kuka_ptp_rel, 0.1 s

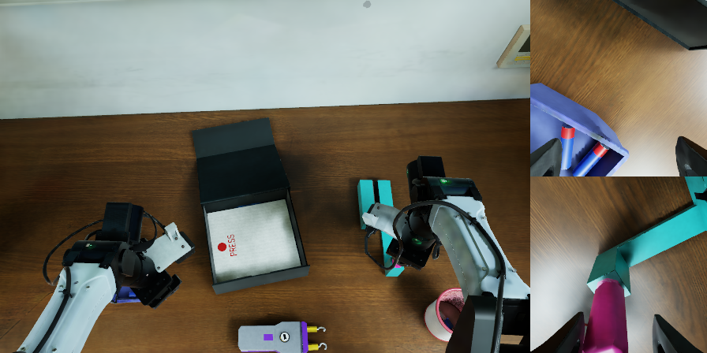R joints -5 105 78 -65 1 -61, 326 -281 101, -3 -2 -100, 83 -55 -1, 41. L joints -4 89 58 -49 10 44, 299 198 97, 15 -19 -97, -76 -65 1, 67. Camera 60 -7 941, 47 0 -88, -3 -100 -1

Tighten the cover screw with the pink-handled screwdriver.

R: PTP_REL {A1 -0.01, A2 -0.10, A3 -0.14, A4 0.06, A5 -0.01, A6 0.01}
R: GRIP(42.0)
L: GRIP(65.8)
